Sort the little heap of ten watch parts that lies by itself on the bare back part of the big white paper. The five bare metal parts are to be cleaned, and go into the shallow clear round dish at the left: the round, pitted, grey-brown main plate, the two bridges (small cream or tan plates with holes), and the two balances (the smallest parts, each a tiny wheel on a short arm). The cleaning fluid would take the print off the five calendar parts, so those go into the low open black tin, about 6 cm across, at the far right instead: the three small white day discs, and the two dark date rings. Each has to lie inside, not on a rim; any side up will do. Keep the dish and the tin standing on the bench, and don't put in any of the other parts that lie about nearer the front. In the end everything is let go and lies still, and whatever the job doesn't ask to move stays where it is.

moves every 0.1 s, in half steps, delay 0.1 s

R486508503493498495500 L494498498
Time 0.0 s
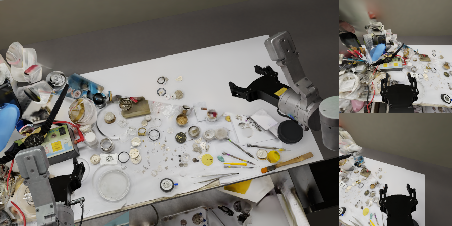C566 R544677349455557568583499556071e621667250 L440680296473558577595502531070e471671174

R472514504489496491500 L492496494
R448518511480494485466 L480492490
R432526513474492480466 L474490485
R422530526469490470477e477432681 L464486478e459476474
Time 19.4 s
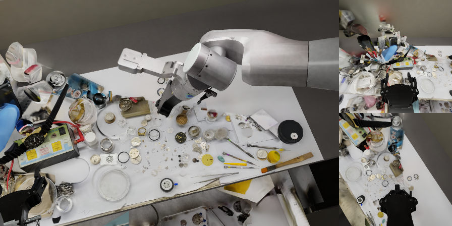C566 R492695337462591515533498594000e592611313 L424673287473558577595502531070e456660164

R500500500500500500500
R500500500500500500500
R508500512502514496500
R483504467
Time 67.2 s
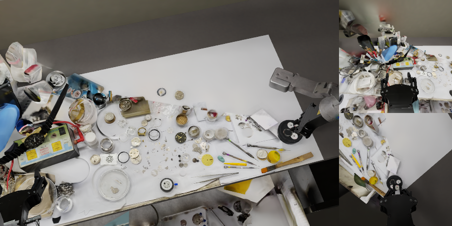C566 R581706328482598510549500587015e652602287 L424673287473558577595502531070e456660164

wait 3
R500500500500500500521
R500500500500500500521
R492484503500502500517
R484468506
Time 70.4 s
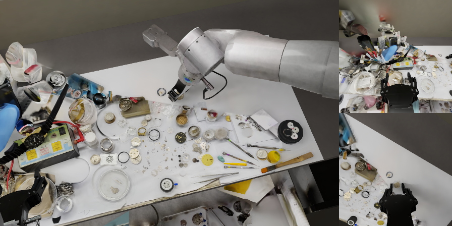C566 R507710355486598516573500568034e582616311 L424673287473558577595502531070e456660164

R499510497
R501508498
R501508498
R503508497
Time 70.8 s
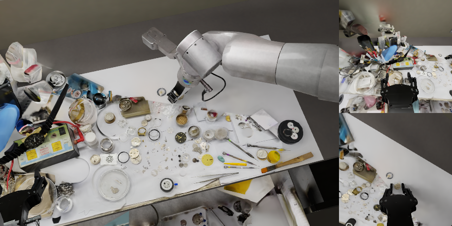C566 R507711354486598516573500568034e581617311 L424673287473558577595502531070e456660164

R504510495e499492502
R504512495498500499466e497492501
R506512496498500499466
R500510489498500499478
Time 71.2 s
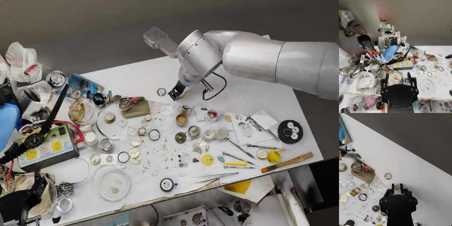C566 R507712355486598516574499568022e580616311 L424673287473558577595502531070e456660164

R500508489498500499480
R498498490498498499480
R496488494497498501480
R497474492
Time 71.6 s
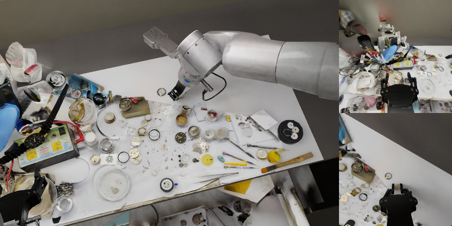C566 R507712355486598516574500568021e581615311 L424673287473558577595502531070e456660164

R500460496
R502454490
R504452486
R503462488
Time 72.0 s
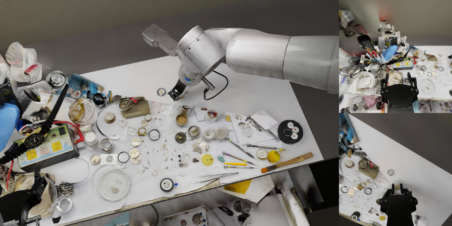C566 R508704351486598515573500568021e584612312 L424673287473558577595502531070e456660164

R500472494
R501484498
R499492502
R499494502
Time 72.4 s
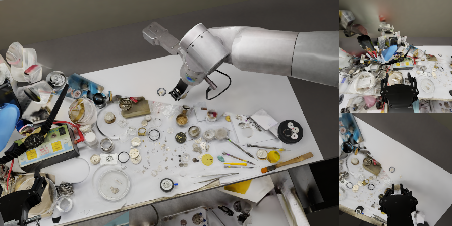C566 R508701350486598515573500568021e586610313 L424673287473558577595502531070e456660164

R499496502
R499496502
R498496504
R497496501
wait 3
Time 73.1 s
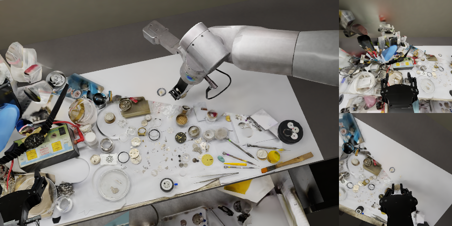C566 R508701350486598515573500568021e586610313 L424673287473558577595502531070e456660164

hold
R491490490
R482478480
R462476456503494503490
R446478438506490507490
R430488412506486507490e483532493
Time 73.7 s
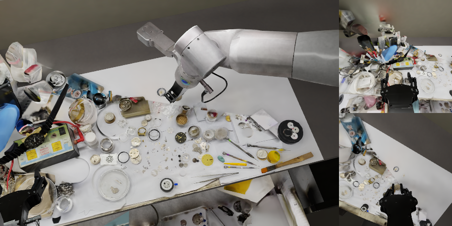C566 R503697345484597517573500569021e585609313 L424673287473558577595502531070e456660164

R421494402506486507490e472546488
R414508384502486510490
R416508385503486508490
R417504387503486508490
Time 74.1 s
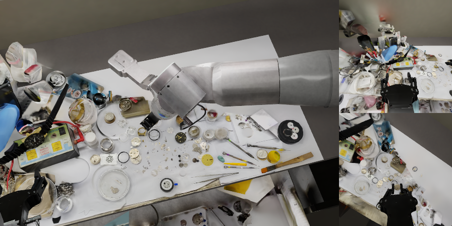C566 R486696325477595521566500575021e578616310 L424673287473558577595502531070e456660164

R414502388505484509490e441544471
R417514392506484507490e439550464
R419528386503486508490
R437544411504488506490
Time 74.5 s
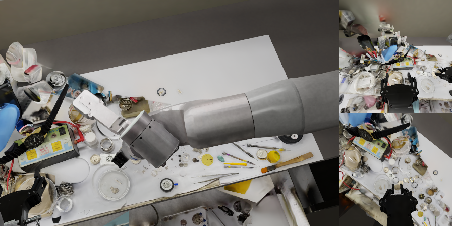C566 R471696307470592523560500580021e568622305 L424673287473558577595502531070e456660164

R454556433503490503490
R476554458
R486544470
R495524487
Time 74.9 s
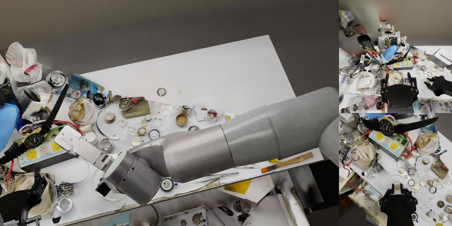C566 R463705296466591523556500583021e560627299 L424673287473558577595502531070e456660164

R499512493
R501504498
R501504498
R502504496
R502504496
R501504498
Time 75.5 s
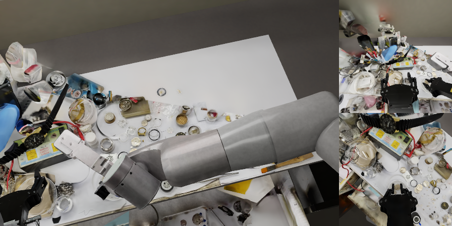C566 R462707295466591523556500583021e559628298 L424673287473558577595502531070e456660164

hold
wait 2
R500500500500500500514
R500500500500500500508
R504482506500502500506
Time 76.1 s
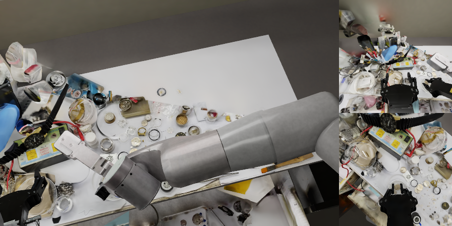C566 R462707295466591523555500583026e559628298 L424673287473558577595502531070e456660164

R508466512498504499500
R523446538496516498489
R538438559494524498489
R556454588494532498492
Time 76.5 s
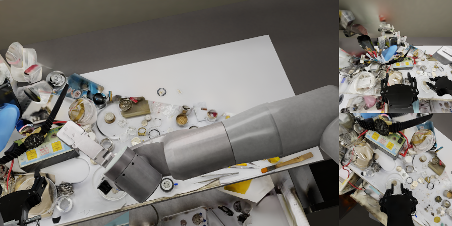C566 R466701299470593523561501579023e562626301 L424673287473558577595502531070e456660164

R570474607493536495500
R582490616493540495500
R583492619493540495500
R585496618492540494500
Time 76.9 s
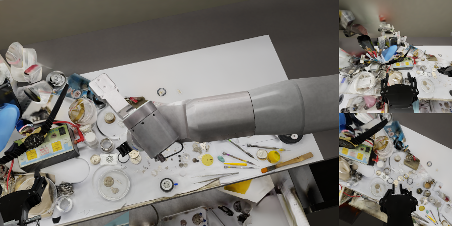C566 R482697320480595524581502559018e573623306 L424673287473558577595502531070e456660164

R583496619492540494500e544506510
R583500617494540493500e534512506
R582508610492540494500
R571526590492534494500
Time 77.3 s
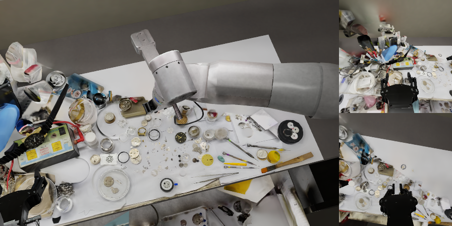C566 R498697343491597522594501535018e579624308 L424673287473558577595502531070e456660164

R559536577493528495500
R535536547496514498500
R519532527e498526488
R507518509e499524491
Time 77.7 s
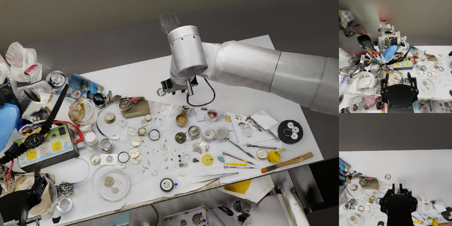C566 R507703355496597522597499523018e580625308 L424673287473558577595502531070e456660164

R502510494
hold
hold
hold
